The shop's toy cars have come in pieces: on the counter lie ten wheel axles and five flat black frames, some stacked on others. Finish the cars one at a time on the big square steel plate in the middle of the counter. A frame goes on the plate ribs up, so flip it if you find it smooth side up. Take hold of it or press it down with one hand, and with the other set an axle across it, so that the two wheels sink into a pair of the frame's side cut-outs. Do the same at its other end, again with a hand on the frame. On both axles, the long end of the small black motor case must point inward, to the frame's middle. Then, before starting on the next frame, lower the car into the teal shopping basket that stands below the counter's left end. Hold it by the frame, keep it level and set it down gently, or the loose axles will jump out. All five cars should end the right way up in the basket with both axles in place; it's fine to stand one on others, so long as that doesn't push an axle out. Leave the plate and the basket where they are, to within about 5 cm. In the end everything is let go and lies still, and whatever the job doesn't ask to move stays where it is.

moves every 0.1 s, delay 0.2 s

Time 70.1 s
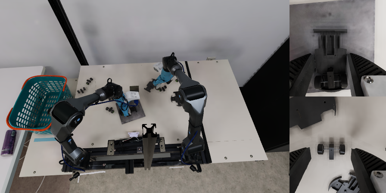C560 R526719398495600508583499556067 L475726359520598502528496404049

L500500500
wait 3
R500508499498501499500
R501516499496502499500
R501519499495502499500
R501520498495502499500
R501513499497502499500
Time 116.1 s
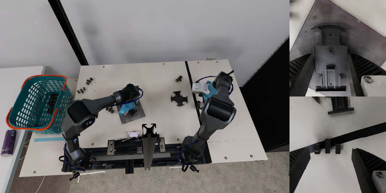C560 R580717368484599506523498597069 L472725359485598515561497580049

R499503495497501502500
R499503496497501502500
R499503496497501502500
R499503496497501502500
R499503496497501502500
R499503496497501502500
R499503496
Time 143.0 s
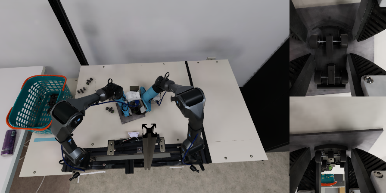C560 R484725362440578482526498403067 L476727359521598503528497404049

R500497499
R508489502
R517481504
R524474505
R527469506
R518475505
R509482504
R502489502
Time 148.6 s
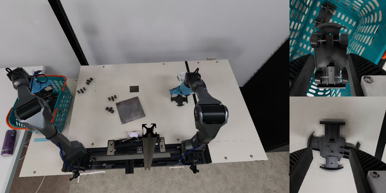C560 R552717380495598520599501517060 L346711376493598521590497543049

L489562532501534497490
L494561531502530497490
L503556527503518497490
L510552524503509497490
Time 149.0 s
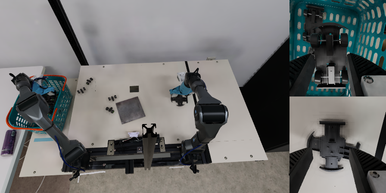C560 R552718380495598520598501517060 L342734384507598518599491510049

L511540520503503498490
L512530518503501499490
L508513514
L504502510
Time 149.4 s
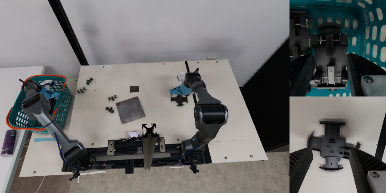C560 R552718380495598520598501517060 L344753389514598518599486500049

L502496506
L501494505
L501494505
L501494505
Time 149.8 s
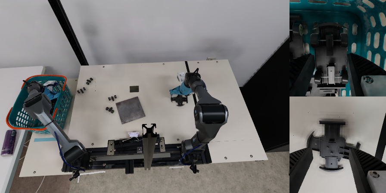C560 R552718380495598520598501517060 L346756391514597519599486500049

L501494505
L501494505
L501494505
L501494505
L501495504
L501495504
L500495503
L500495502
L499495502
L499495502
L499495502
L499495502
L499495502
L499496502
L499496502
L499496502
L499496502
L500496502
L500497501
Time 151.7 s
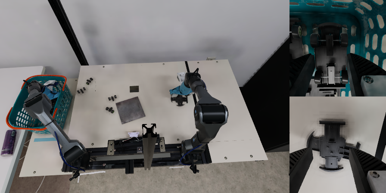C560 R552718380495598520598501517060 L346756391514597519599486499049

L500497500
L500498500
L500501500
L500504500
L500505500
L500507500
L500510499
L500511499
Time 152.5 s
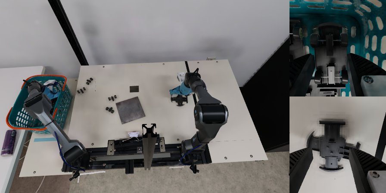C560 R552718380495598520598501517060 L346756392513597520599487499049

L501514498
L502516497
L502514497
L502514496
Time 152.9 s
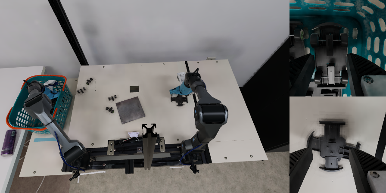C560 R552718380495598520598501517060 L345757393513597521599487499049

L502514496
L502515496
L503516495
L503516495
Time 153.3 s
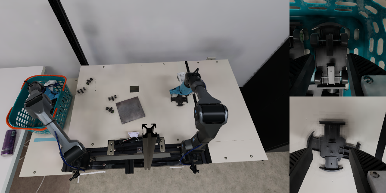C560 R552718380495598520598501517060 L345758393512597521599488498049

L502516496
L502516495
L503516495
L502515496
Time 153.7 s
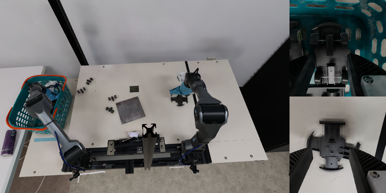C560 R552718380495598520598501517060 L345761393512597521599488498049

L502516496
L503514495
L503512495
L500500500500500500490
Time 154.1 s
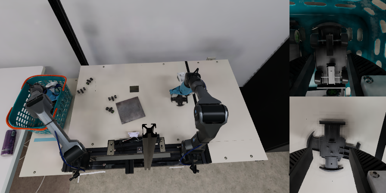C560 R552718380495598520598501517060 L345762393512597521599488498049

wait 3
L500501499500500500514
L500501499500500500509
L500501499500500500506
L500502499
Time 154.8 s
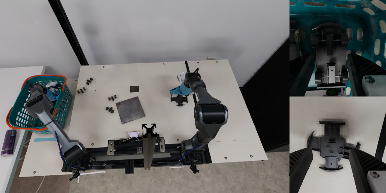C560 R552718380495598520598501517060 L345762393513597521599488498054

L500502499
L500502499
L500502499
L500502499
L498483495
L497465490
L491440484499500501500
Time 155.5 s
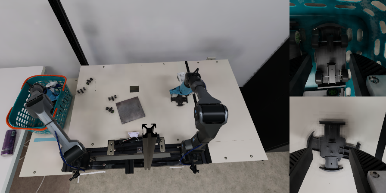C560 R552718380495598520598501517060 L345762393512597522599488498058

L485423480497500502500
L486417471496491504500
L489416467496481505500
L500417463498468504500
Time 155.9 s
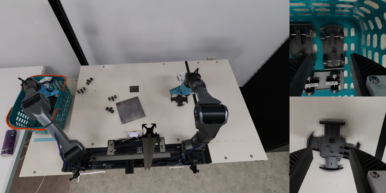C560 R552718380495598520598501517060 L343743391510597522599490498058

L509421459499459503500
L528439459499465502500
L542454462499475501500
L564477469498494500500
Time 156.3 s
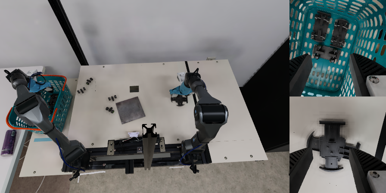C560 R552718380495598520598501517060 L342715381497597524595496531058

L576492473497505500500
L582500475497513500500
L583502477498515500500
R500504500 L582503479500517501500
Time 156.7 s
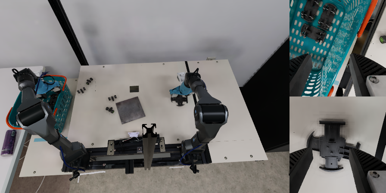C560 R552718380495598520598501517060 L364706372496598521593496538058

R500508500500501500500 L581504480501520501500
R500510500 L581508483504525502513
R500511500500502500500 L581510485506528501513
R500511501 L582512486507530501508
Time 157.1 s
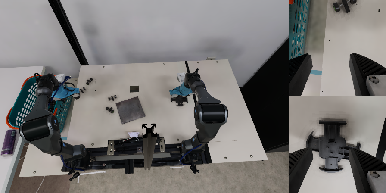C560 R552719380495598520598501517060 L394707366501598522599495516060

R500511501500503500500 L583512487508531500500
R500508501 L584512487508532499500
R499504501 L584512488508531498500
L565519491506524498500
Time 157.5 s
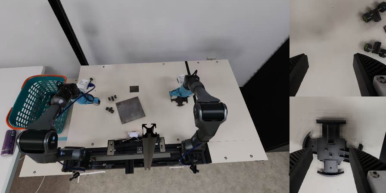C560 R552723379495598520599501516060 L423710362509596527598496481070

L546525494504516498500
L523521497502508500500
L509515499500503501500
L502507500
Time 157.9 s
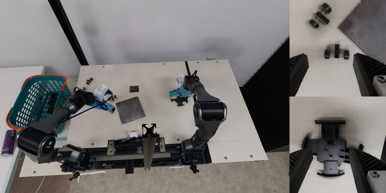C560 R552723380496598520599502514060 L444715359519594530589496455070

L499505500
L498505500
L498505500
L498505500
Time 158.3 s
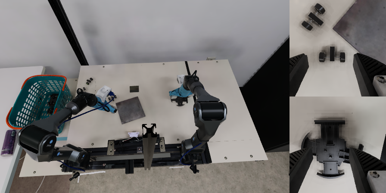C560 R552723380496598520599501514060 L445717359520593530588496453070

L498505500
L498505500
L498504500
L498503500
L499502500
hold
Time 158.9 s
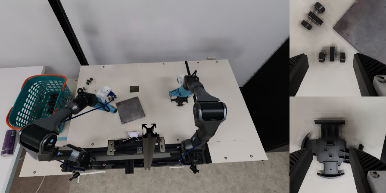C560 R552723380496598520599501514060 L445718359519594529589496454070

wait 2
R500503500
R499506500
R499505500
R499505500
R500504500
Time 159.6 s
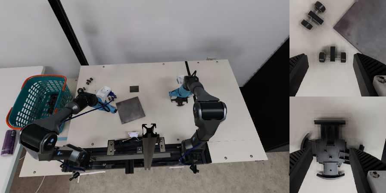C560 R552724380496598520599501514060 L445718359519594529589497454070

R500504500
R500504500
R500505500
R500505500
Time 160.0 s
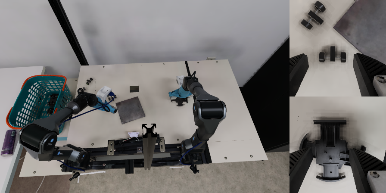C560 R552726380496598520599501514060 L445718359519594529589497454070

R500505500
R500500500
R500500500
hold
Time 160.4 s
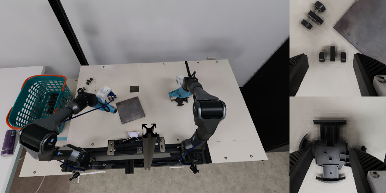C560 R552726380496598521599501514060 L445718359519594529589497454070

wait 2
R500500499
R500500499500500500475
R500500499500500500475
R500500499500500500486
hold
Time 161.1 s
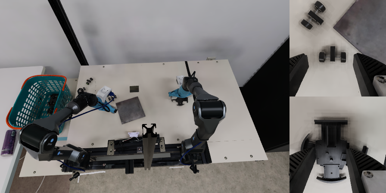C560 R552726381496598521599501515044 L445718359519594529589497454070

R501501498
R501501498
R501501498
R501501498 L500508499
L501515499
L501518499
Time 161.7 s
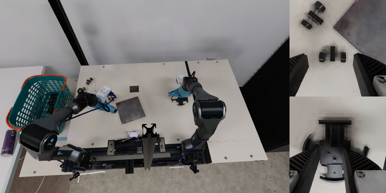C560 R551726381496598521599501515037 L445718359519594529589497454070

L502517500
R497487498499502500500 L502513501
R493473497499503500500 L502511501
R471474491499512501500 L502506501
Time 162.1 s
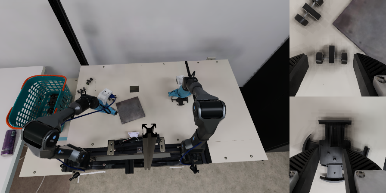C560 R551726381496598521599501515037 L445724359518594529589497454070

R450479491501519501500 L501503501
R436487490503525502500 L501500500500500499472
R433491489503527502500 L501500500500500499472
R432492487503528502500 L501500500500500499482
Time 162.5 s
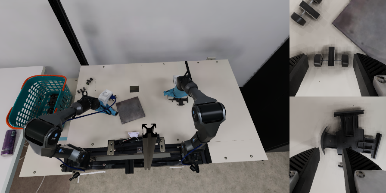C560 R542722376499598518600501501037 L445726359518594529589497454065

R432492487502529502500 L501500500500500499492
R431494487501529502500 L501483500500500499492
R432495486501529502500 L501465500500500499492
R432496485501529502500 L504463499509501498490
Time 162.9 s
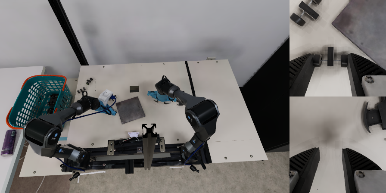C560 R520721371504598519596502472037 L445726359518594529588497453050

R432496485501529502500 L506467501518502496490
R436496486501527502500 L515480498525506492490
R441496486501524501500 L523488495528509488490
R458498490501518501500 L538489490528514484490
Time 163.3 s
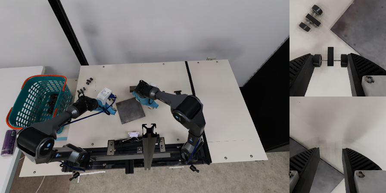C560 R499722365508598518582503444037 L447718358521590538587501451050

R473500493500512500500 L548487487528517481490
R487503496500506500500 L557485482524519478490
R493504498 L562484479520520475490
R495501499 L555490493512515480490
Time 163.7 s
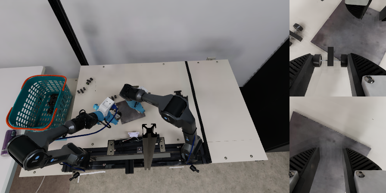C560 R486723361511598517570504429037 L458717354540572556579504439050

R495499500 L545498509505508486490
R495498500 L529505515501502492490
R495497500 L519507515501500494490
R495497500 L511501510501500496490
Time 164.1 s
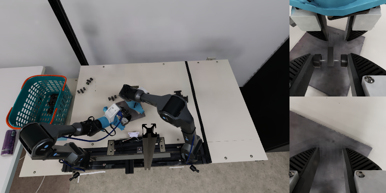C560 R486725361512598516569503428037 L474717352560556557569499428050

R495497500 L506496508502499496490
R495497500 L504493507502499497490
R495497500 L503493507502499498490
R495497500 L502494506
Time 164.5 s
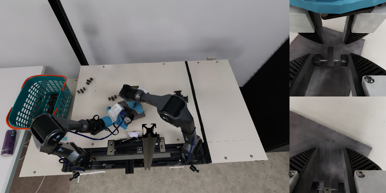C560 R486725361512598516569503428037 L477720353562555556568497427050

R496497500 L502494506
R496497501 L502494506
R497497501 L502494506
R497498501 L502494506
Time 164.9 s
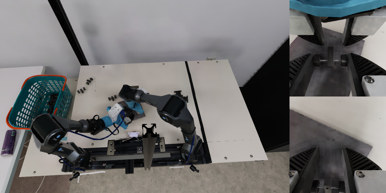C560 R486724361512598516569503428037 L477720353562555556568497427050

R498498501 L502494506
R498498501 L501495505
R498498501 L500497504
R498498501 L499499502
R498498501 L499499502
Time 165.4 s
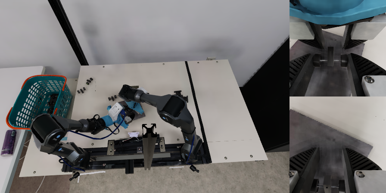C560 R486724361512598516569503428037 L478719354563554556568497427050

R498498501
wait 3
R511491506500497500500 L493494495
R523483511500494500500 L487489489
R545483516500485499500 L482486484
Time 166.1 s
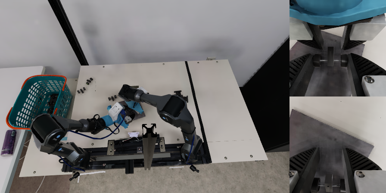C560 R485724361512598516569504428037 L478718355563553557568497427050

R563488517500477498500 L479489480
R572494517500472497500 L484496484
R573496518501469498500 L490501489
R572496519501468499519 L494503494
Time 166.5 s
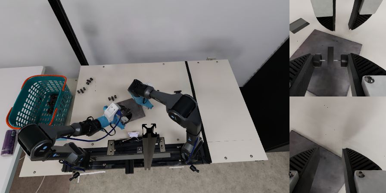C560 R499720366510598517580502440037 L474713351563552558569498427050

R571496519501468499519 L496503496
R570496517501468499512 L496503496
R569496516501468499500 L497503496
R568496516501468499500 L497503496
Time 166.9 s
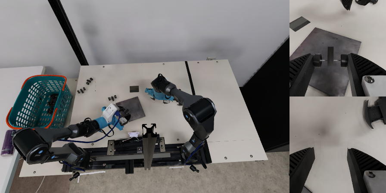C560 R523718373505598519595501469054 L473712350563552558569497427050

R566496516501468499500 L497504496
R553501513501473500500 L497503496
R539504510501479500500 L497503496
R520510508502488501500 L497503496
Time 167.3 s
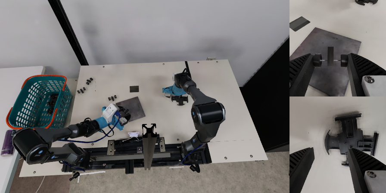C560 R546718379500598518600500502055 L473712350563552558569497427050

R508515506502494501500 L497503496
R501511504 L497503496
R500508501 L497503496
R500504500 L497503496
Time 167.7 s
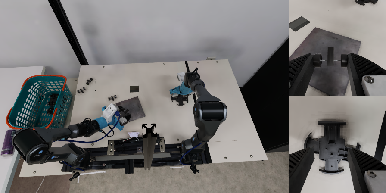C560 R553720381497598519599500516055 L473712350563552558569497427050

R500503500 L497503497
R500503499 L498503497
R500503499 L498502497
R500502499 L498502497
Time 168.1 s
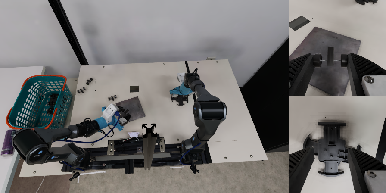C560 R553721381497598520599500517055 L473713350563553557569497427050

L498502497
L498502497
L498502497
L498502497
L498502498
L498503498
L498502498
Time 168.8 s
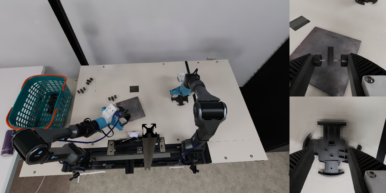C560 R553722381496598520599501516055 L473712350563553557569497427050

L499502497
L499502497
L499502497
L498502498
L498502498
L498502498
L499502498
L498502497
L499502497
L499502497
L499502498
R500503500 L498502498
R500506500500502500500 L498502498
R501508501 L499502498
R501509501 L499502497
